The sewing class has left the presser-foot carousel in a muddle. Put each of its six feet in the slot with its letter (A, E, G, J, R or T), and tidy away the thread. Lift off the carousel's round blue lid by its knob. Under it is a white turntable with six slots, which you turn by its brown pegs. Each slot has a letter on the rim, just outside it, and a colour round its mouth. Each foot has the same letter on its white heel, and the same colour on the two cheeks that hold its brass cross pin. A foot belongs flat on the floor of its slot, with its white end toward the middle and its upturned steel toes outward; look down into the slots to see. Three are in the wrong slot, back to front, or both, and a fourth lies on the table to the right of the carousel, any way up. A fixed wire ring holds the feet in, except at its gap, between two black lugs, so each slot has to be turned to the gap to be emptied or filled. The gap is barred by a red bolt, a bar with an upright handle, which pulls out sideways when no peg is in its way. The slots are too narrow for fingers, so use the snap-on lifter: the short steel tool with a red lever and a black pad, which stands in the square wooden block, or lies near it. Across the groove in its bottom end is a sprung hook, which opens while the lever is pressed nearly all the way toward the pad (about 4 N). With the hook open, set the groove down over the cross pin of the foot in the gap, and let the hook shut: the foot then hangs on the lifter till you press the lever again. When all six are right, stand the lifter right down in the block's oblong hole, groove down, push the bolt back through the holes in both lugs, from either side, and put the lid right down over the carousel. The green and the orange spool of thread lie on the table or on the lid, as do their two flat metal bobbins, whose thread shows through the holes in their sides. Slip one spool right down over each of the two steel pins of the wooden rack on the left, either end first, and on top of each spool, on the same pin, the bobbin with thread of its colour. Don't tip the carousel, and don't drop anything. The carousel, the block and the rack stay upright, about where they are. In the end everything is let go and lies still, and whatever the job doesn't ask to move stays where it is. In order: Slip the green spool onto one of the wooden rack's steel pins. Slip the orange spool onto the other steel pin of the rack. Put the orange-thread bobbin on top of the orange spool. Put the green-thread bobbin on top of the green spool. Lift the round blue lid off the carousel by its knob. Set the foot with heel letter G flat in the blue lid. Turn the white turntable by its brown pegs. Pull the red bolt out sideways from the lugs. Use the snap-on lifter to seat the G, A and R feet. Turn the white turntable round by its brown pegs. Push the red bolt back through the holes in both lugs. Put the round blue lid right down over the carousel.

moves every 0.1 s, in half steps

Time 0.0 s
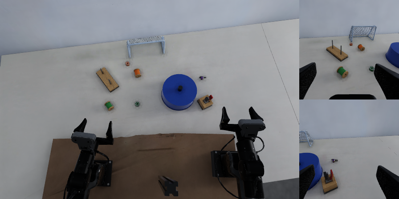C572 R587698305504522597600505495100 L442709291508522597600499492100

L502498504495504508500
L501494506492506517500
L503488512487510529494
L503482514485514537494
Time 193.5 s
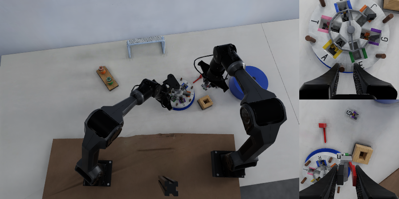C572 R564715338505600500557497418026 L514738332535590525555501416024

R500504500 L536490455504448496500
L542488461504448496500
L547488466504450496500
L551488472504450496500
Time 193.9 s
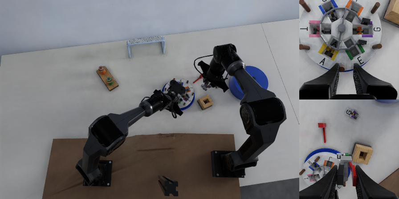C572 R564715338505600500557497418026 L520737324526590534577502436024

L556488477505448494500
L558492485504448496500
L559494491502448496500
L554494497502452498500
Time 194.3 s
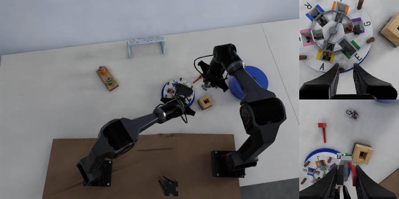C572 R564715338505600500557497418026 L530737320515590541592503461024

L550492500502456498500
L532494503504472498500
L516494501504488498500
R481500492 L489476485
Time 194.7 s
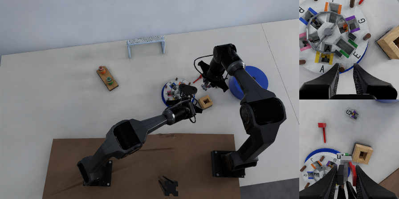C572 R564715338505600500557497418026 L534737319508590543597503476024

R461500483 L471458469
R461500483 L472458471
R446500475500500498500 L461466468
R433500468 L445478463
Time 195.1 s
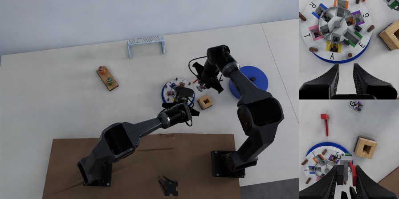C572 R557715336505600500558497418026 L528732314507590542597503476024

R433500466 L441486463
R435502466 L456488472
R443504469 L472486479506502497500
R448504473502500496500 L481486484506502497500
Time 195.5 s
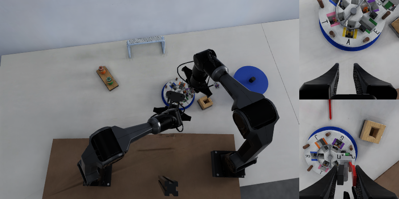C572 R545715332505600499558497419026 L519731309506590543597504477024

R458504478 L487488489504502496500
R475514486 L491488491504504496500
R491522493 L495490493504504496500
R498528498 L494490495504504496500
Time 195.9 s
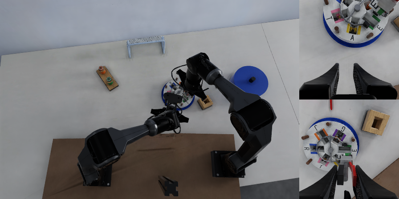C572 R541717329506600499558496419026 L517731307506590543597504477024

R502528500 L496490496504504496500
R502526500 L498490498504502496500
R502520500 L500490498504502496500
R502520498 L502492500504502496500
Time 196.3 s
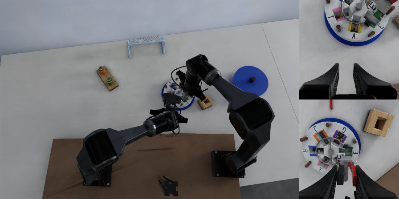C572 R541719330505600500558497419026 L516731306506590542597504477024

R502522498 L504492500506502497500
R502522498 L504492500506502497500
R502518498 L504492500504504496500
R502512498 L504492500
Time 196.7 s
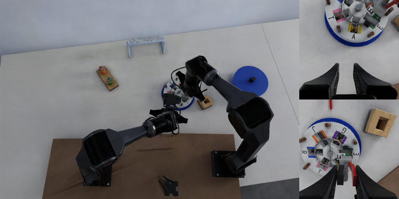C572 R541721330505600500558497419026 L516730306508590544597503477024

R502508496 L504494500
R502508496
R502508496
R500504498
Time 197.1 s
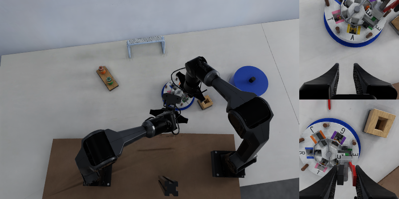C572 R541722329506600500558496419026 L517730306508589544597502477024

hold
hold
hold
hold
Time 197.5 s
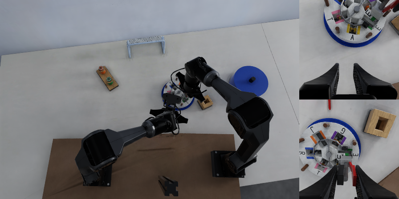C572 R541723329507600500558497419026 L517730306508589544597503476024

R500506500
R498512498500502502500
R498516498
R498514498
R498508500
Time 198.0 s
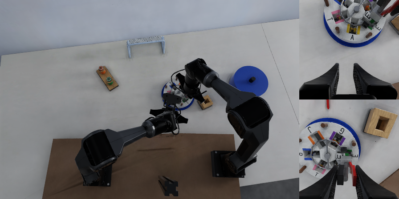C572 R541724329506600501558497418026 L517730306509589544597503476024

R498504500
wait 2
R498506498
R498508500
R498512500
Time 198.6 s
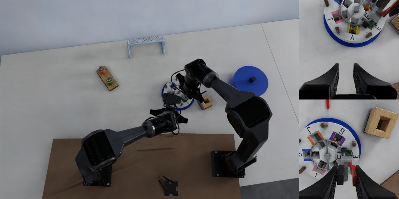C572 R541725329507600501558497418026 L517730306509589544597503476024

R496516500
R496512500
R496512500
R496514500
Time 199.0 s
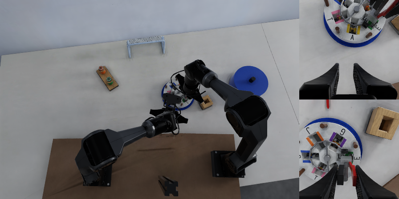C572 R541727329506600501558497418026 L517730306509589544597503476024

R496512498
R496514498
R498514498
R498512498
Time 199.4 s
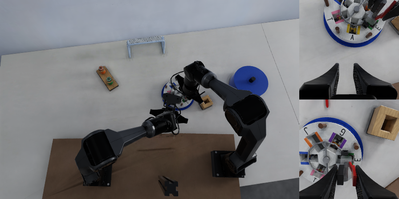C572 R541730330506600501558497418026 L517730306509589544597503476024

R496512498498502502500
R496514498
R496512498
R498508498
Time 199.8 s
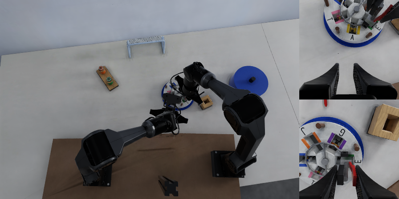C572 R541731329506600501557497418026 L517730306509589544597503476024

hold
hold
hold
R498500498500502502488
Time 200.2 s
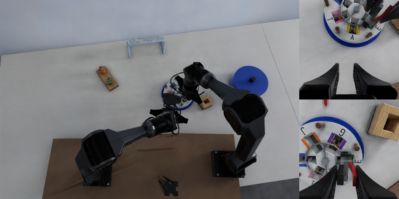C572 R541732329506600501557497418024 L517730306509589544597503476024

R498500498500502502488
R498500500500500500492
R500500498500500500493
R500500498500500500493
R500500500500500500493
R500488498 L497500510500508500500
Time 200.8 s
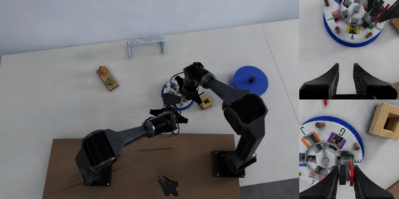C572 R541732329506600501557497418021 L517730307509589544597503475024

R500474498 L492500519502518500500
R500446500 L487502533502530500500
R500426502 L485502539500534500500
R498434504 L487502529498528500500
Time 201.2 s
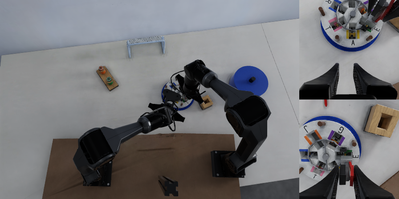C572 R541726329506600500557496418021 L514730312515589543591504459024

R500452504 L489502529498530500500
R502468504500498502490 L487502533498534500500
R501476506 L492502525500528498500
R499478508 L492500525500524498500
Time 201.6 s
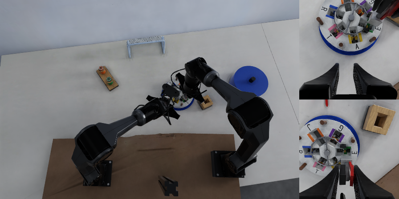C572 R541723328506600498557495418021 L512730318522589539583504444024

R501482508 L492500525498522498500
R501482508 L492500523498522498500
R501482508 L496500524498518498500
R501484508 L498500524500516498500
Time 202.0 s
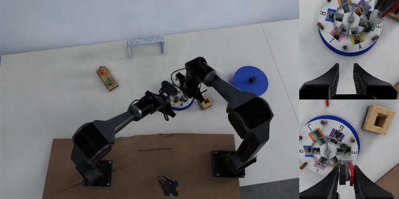C572 R541722328505600499557496418021 L510730321527589536575504434024

R501486508 L500500524500516498500
R502492504 L498504520500514498500
R500496502 L499506516498510498500
L499506516498508498500
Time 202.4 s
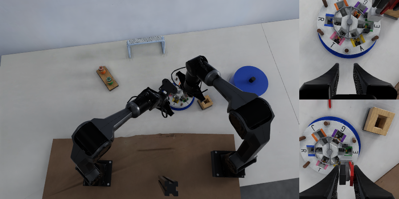C572 R541721329505600499558497418021 L510729324531589533568504427024

L501506512
L501506508
L501506506
L501506506
